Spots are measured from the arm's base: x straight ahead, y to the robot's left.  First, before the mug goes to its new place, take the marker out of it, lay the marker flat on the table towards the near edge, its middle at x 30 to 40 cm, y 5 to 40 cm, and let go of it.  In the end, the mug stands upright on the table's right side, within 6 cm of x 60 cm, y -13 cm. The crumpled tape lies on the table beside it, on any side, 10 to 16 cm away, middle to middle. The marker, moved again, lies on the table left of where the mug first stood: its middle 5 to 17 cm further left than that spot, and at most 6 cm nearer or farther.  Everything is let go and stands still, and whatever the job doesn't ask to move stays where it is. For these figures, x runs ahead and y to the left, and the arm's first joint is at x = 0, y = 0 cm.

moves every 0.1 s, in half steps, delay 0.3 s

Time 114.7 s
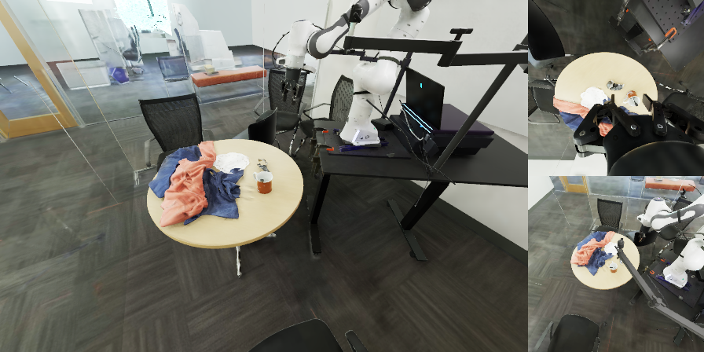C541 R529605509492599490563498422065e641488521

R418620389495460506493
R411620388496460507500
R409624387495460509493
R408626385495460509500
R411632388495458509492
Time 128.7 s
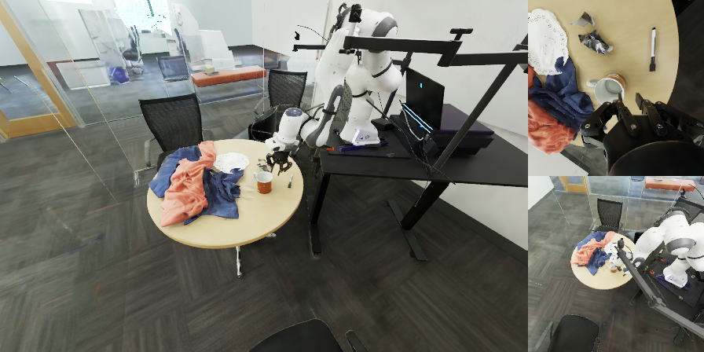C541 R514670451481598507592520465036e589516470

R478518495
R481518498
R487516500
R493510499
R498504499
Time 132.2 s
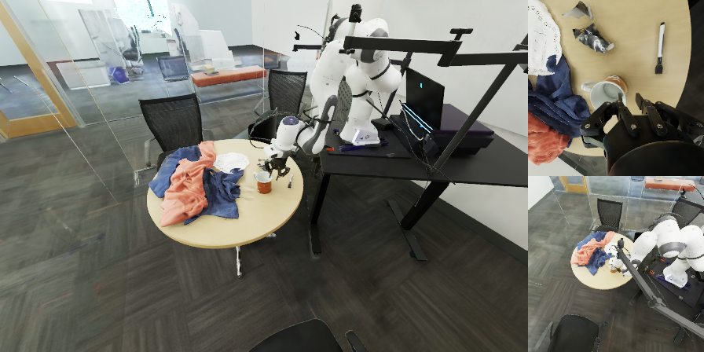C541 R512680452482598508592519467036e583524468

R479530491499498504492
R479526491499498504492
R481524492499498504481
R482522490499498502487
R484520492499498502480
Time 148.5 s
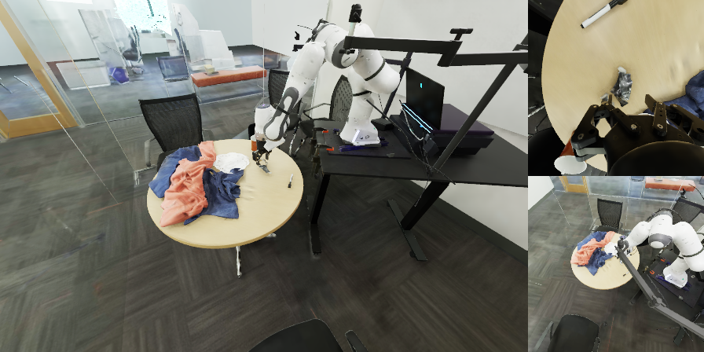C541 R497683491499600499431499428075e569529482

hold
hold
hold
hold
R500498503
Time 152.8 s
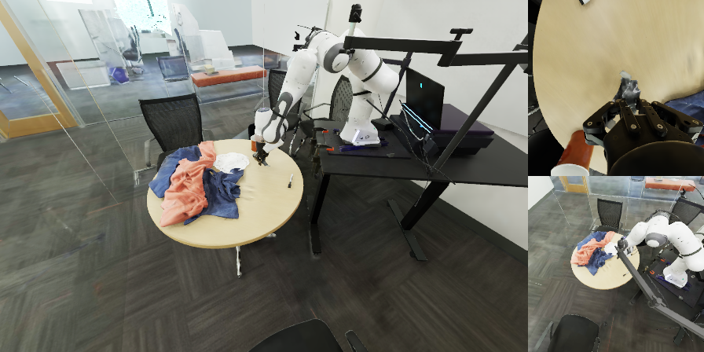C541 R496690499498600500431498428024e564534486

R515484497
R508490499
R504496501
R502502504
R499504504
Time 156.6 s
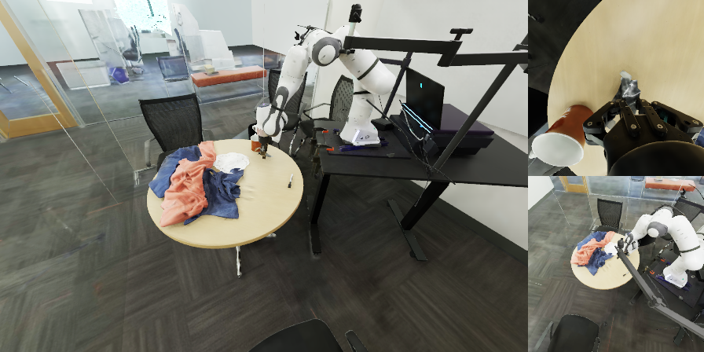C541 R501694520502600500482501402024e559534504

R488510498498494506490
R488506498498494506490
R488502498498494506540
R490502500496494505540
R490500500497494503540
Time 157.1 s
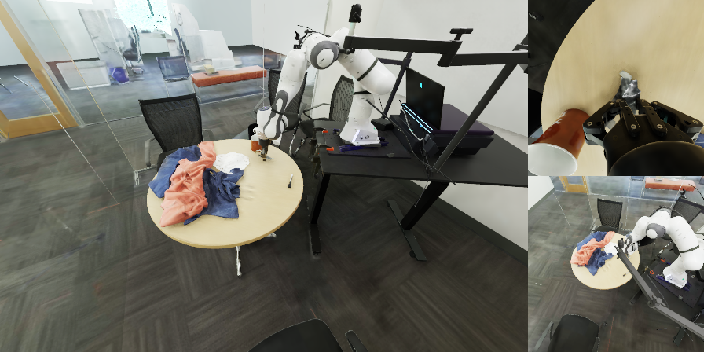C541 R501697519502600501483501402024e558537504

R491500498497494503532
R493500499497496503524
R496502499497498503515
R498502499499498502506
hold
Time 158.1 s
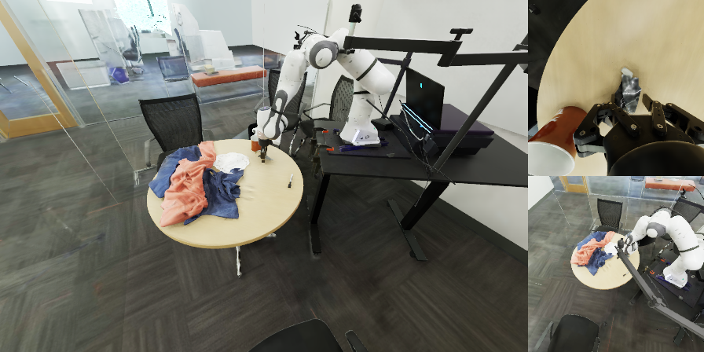C541 R499697519500600499486499401065e559535506

R500470500
R500442500
R504398498502482501500
R512360495501462498500
R544368469501442496500
R572390448499430494500
R603430422501422493494
R622464406501418493494
R625484398501418496492
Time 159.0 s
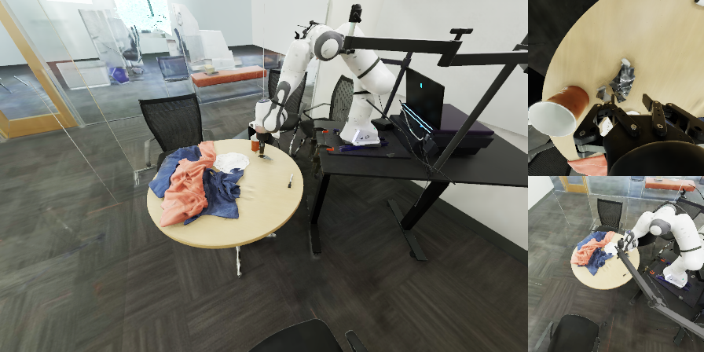C541 R498682515497600499514500401064e564526504

R622492396503416497500
R618492398503416500494
R613490401503416500500
R610488401502418501494
R608488403502418501500
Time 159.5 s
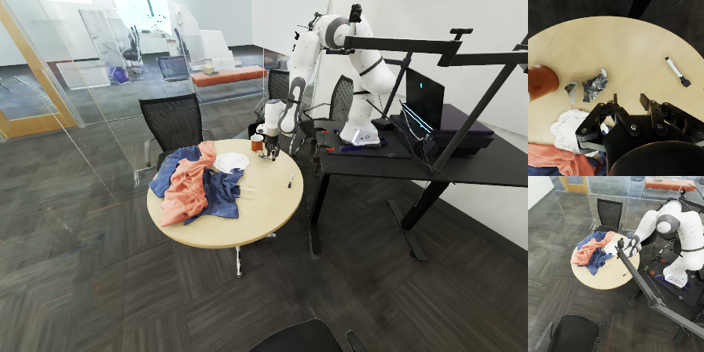C541 R516682494500600499561499421054e569519500

R601492412502418501493
R593498421502418501500
R575512440503436500500
R561528454503456500500
R540538476502474501500
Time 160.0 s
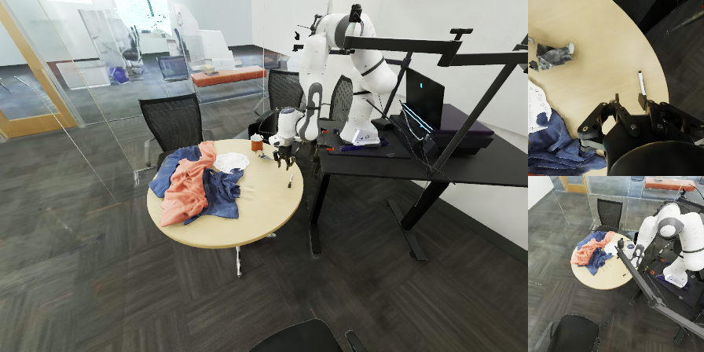C541 R531684476500600499590499457045e571519493

R528546492502486501500
R515536504502492501500
R506522508
R499510504
R497502503
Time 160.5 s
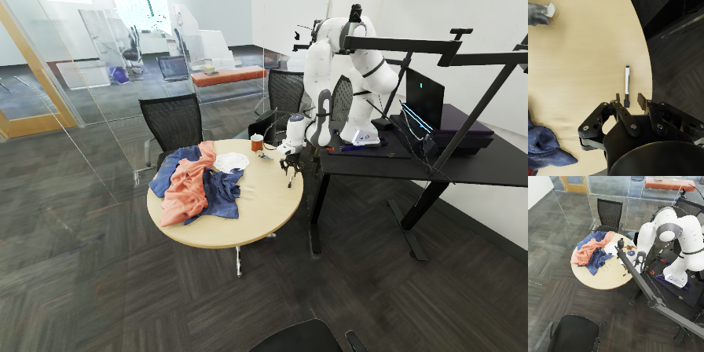C541 R539690469500600499596500473045e572522487

R497500503
R499500504
R501500506
R502500504
R503500503
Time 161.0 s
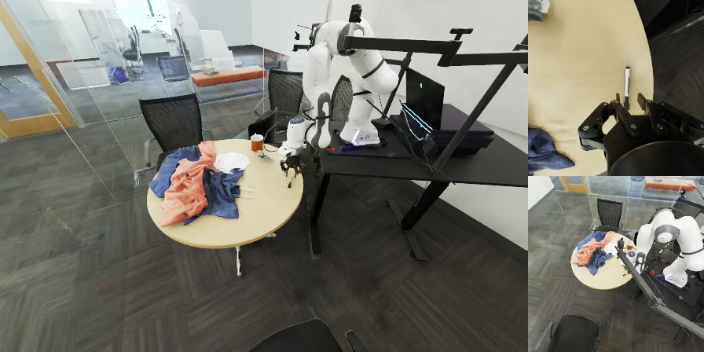C541 R539691469500600499597500475045e570524486

R504500501
R504500501
R504500501
R503498500
hold
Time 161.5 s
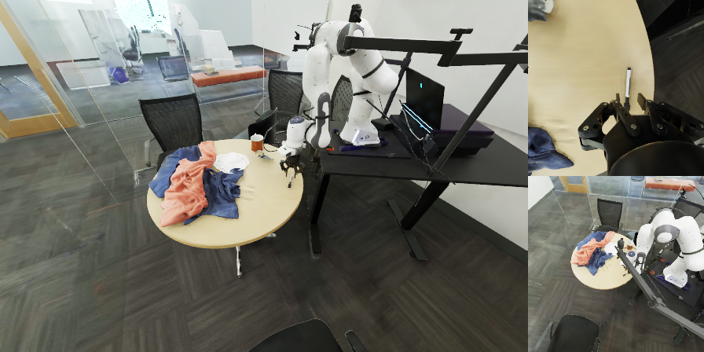C541 R539691470500600499597500476045e570524487

hold
hold
hold
hold
hold
R502504501500500500492
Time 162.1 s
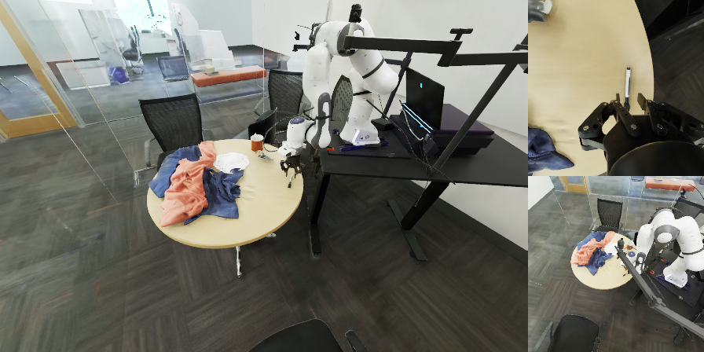C541 R539691469500600499597500475045e570524486

R503510500500498500492
R503514500500498500494
R501520498500498500492
R498524499500498500492
R497524497500498500494
R493526496
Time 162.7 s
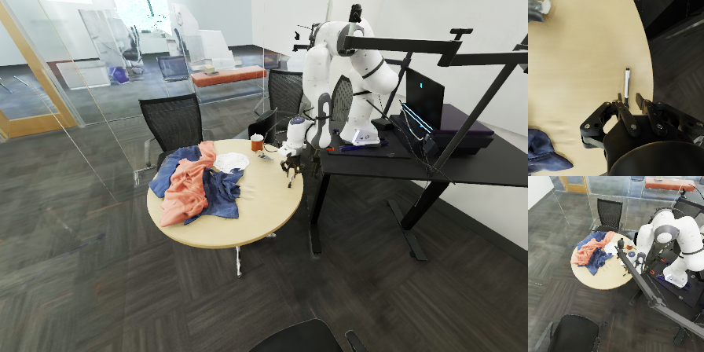C541 R540692470500600500597500476032e570525486

R488528495
R487526494
R487528494
R488530493
R488528493
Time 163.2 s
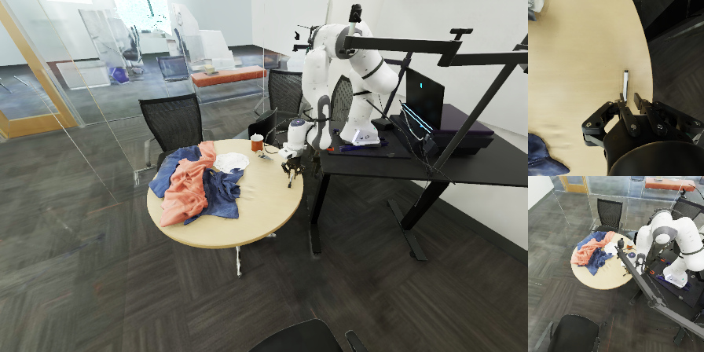C541 R541695470501600500597499476029e569527486

R488526493
R487526494
R487524494
R487524494
R489524494
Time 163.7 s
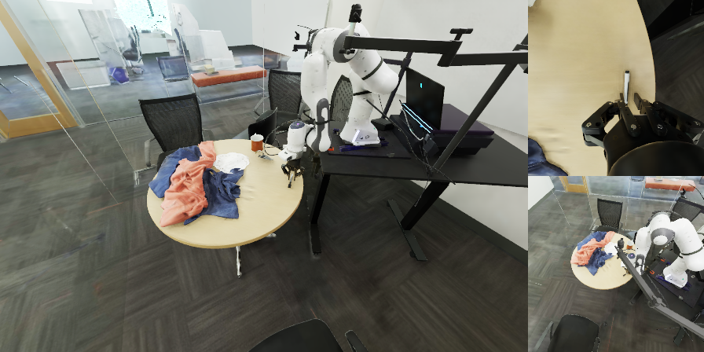C541 R541698470501600500597499476029e567530485

R489524494
R489526494
R488526493
R500500500
hold
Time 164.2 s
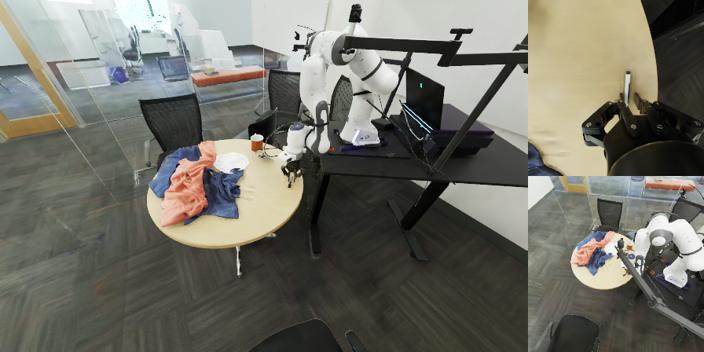C541 R541700470501600500597499476029e566532485

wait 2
R500498500
hold
R500496500500500500471
R500496500500500500471
R498496499500500500474
R500492500501500498483
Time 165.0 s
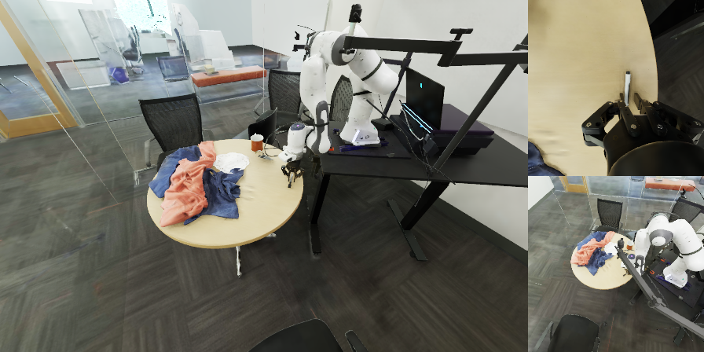C541 R541700470500600500597500476026e566532484

R498474499500500500491
R498456499500500500491
R489426488500500500491
R481400479
R486414483
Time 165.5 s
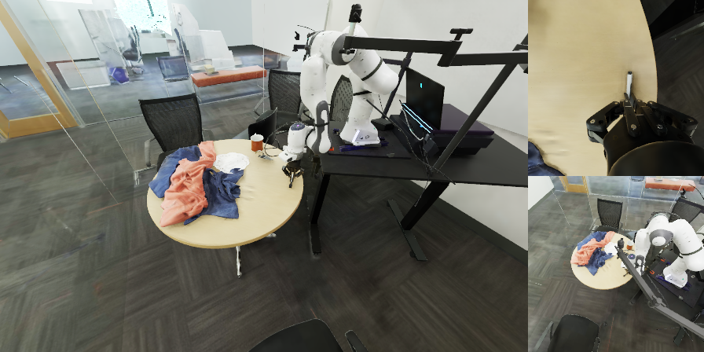C541 R541698470500600500597500477009e568529485

R495434488
R507460498502500494491
R512480505502502494491
R512490505502502494491
R509492505
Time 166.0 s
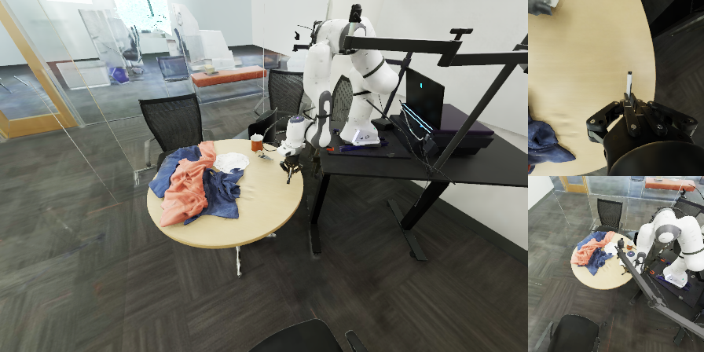C541 R537688467498600499597501477009e572522486

R504490501
R500490500
R500490500
R500494500
hold
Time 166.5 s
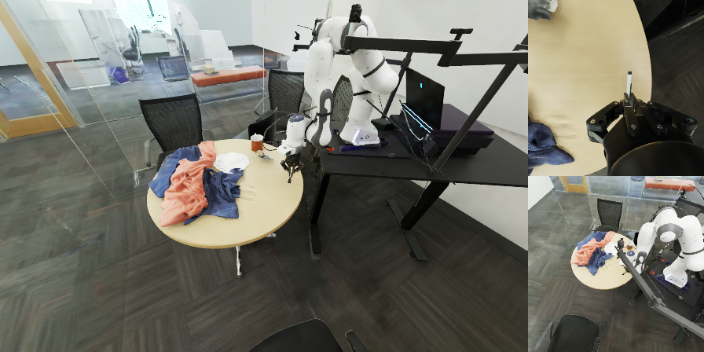C541 R538687468501600500597499476009e573520487

hold
hold
hold
hold
hold
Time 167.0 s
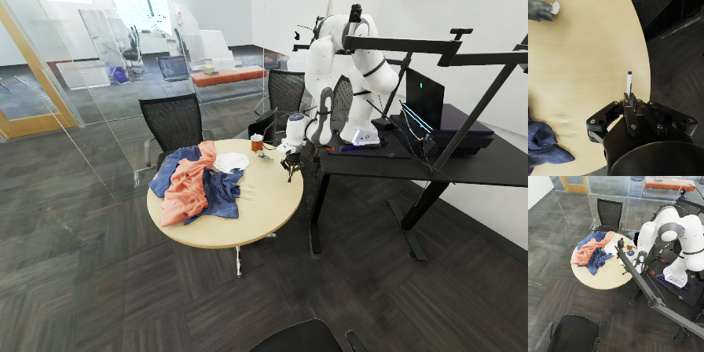C541 R538686468501600500597499476009e574520486

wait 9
R480502481
R461502463
R425502428
R399504399
R380508375502498501491
R372512366
R367518365
R362522369
R366534377
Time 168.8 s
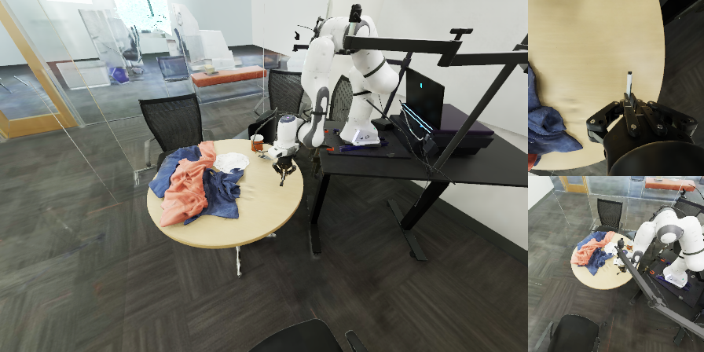C541 R522683452500600499597500476009e573523483

R369544385
R402566417
R432584444
R460586470
R476578485
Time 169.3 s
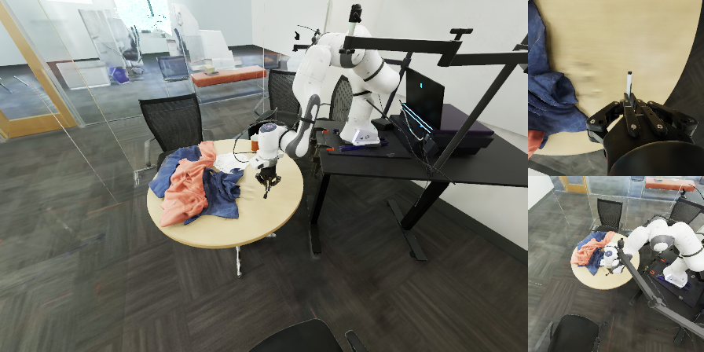C541 R501684431501600498597499476009e570535476

R482556490
R484538492
R485524490
R486520491
R488516493
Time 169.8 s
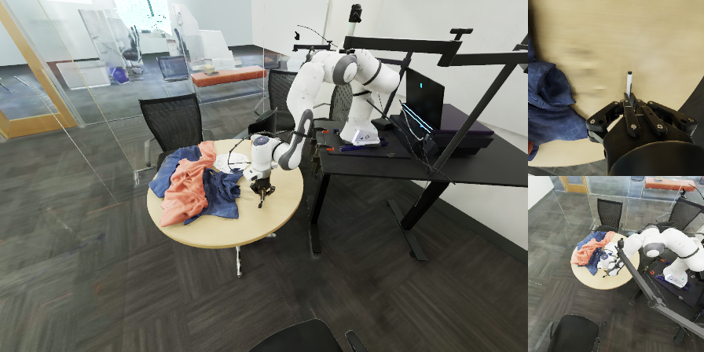C541 R498696428501600499597498476009e566547473

R491514492
R492512494503496503527
R492510494503496503527
R492510494503496503526
R492510494503496503517
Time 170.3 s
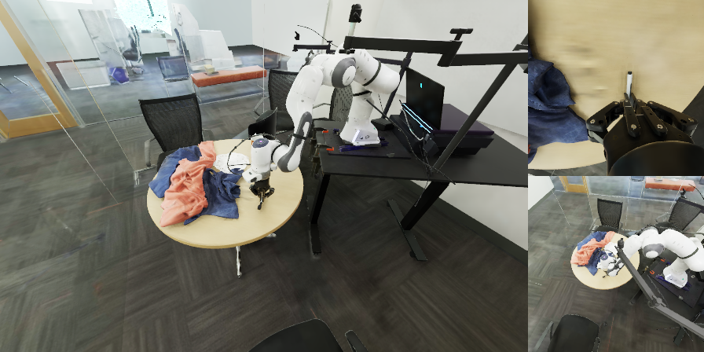C541 R497697428501600499597499476014e566550473

R494510495503496503508
R496508499
R497504500
hold
hold
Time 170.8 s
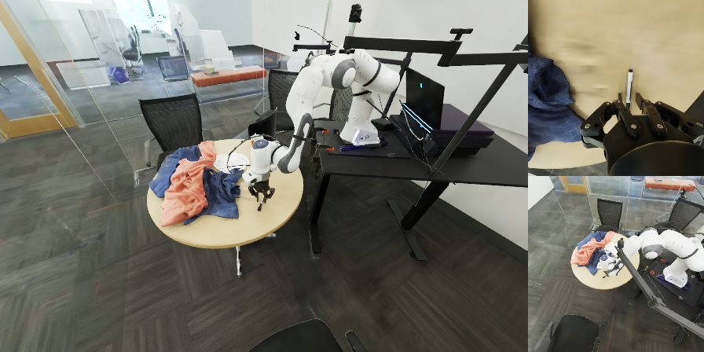C541 R497698427500600499597500477036e566551472

R500496503
hold
hold
hold
hold
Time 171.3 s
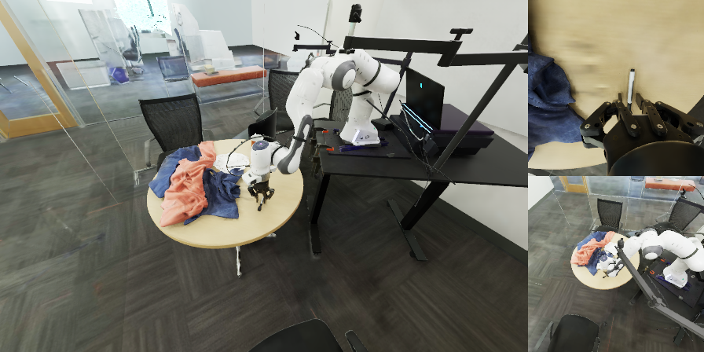C541 R496698427500600500597500477036e566550472

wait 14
R504478501
R504456501
R511418506500500500508
R518386510501500498508
R535366521501500498531
R548358529501500498524
R553378533501500498535
R555398534501500498526
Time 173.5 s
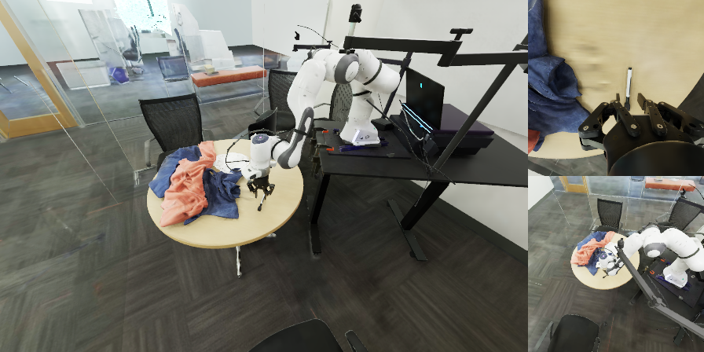C541 R496686427499600500597501477047e568541474

R547428528500500500523
R536450522500500500514
R524474515500500500505
R512488507
R504498501
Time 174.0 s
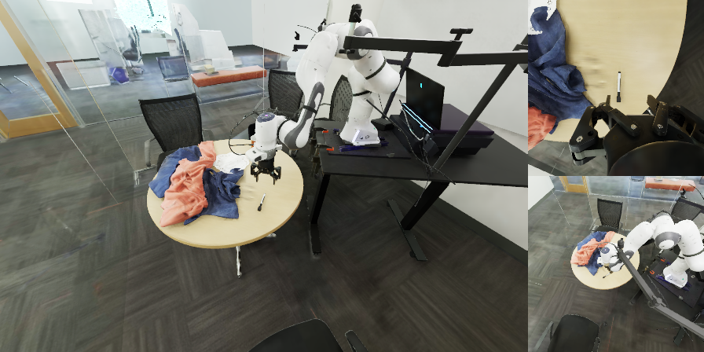C541 R503667432500600501597500477088e575524478

hold
R497502497
R495500496
R494500495
R495500493
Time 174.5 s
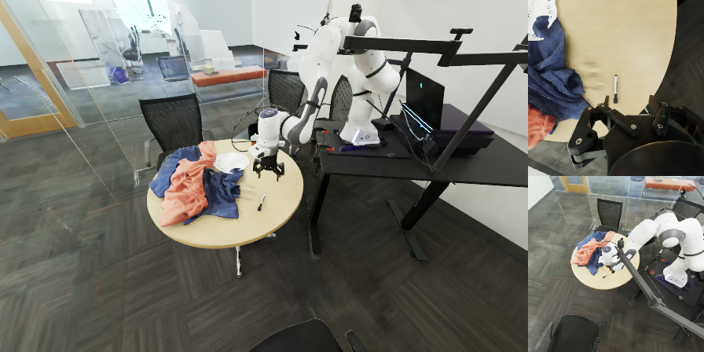C541 R505666433501600501597500477088e577521479

R495500493
R495500493
R495500496
R497500497
hold
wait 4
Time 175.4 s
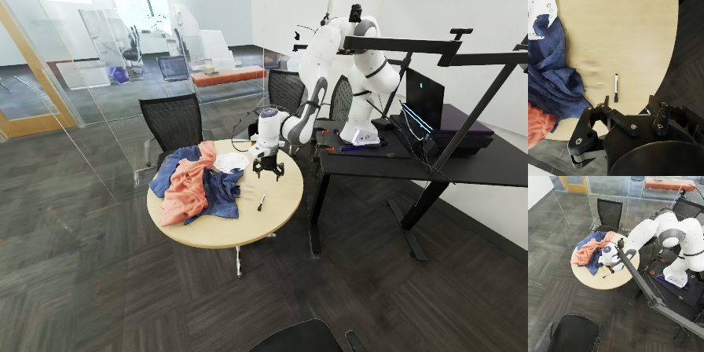C541 R505666432500600501597500477088e577521479

hold
hold
hold
hold
hold
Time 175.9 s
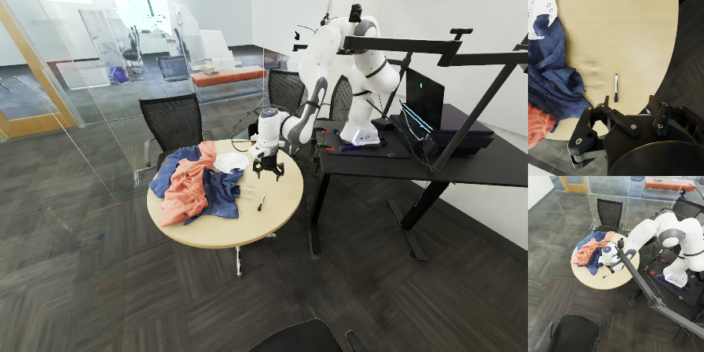C541 R505666432500600501597500477088e577521479

hold
hold
hold
hold
hold
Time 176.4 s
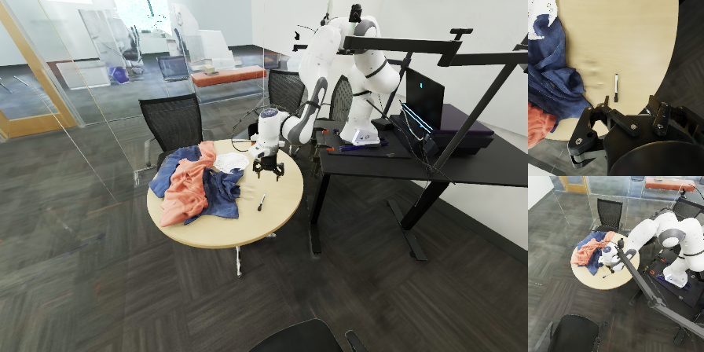C541 R505666432500600501597500477088e577521479

done
